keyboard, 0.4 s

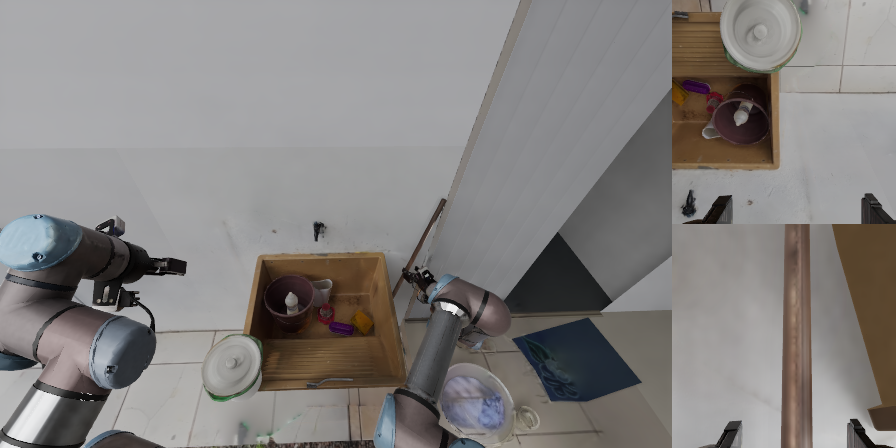R 386 1195 863, -38 32 87, -91 -27 -30, 73. L -391 566 395, -1 88 47, -100 1 -3, 88. Camera 1166, 1 71 70, 100 -2 0

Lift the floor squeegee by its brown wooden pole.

R> a4 w8 x54
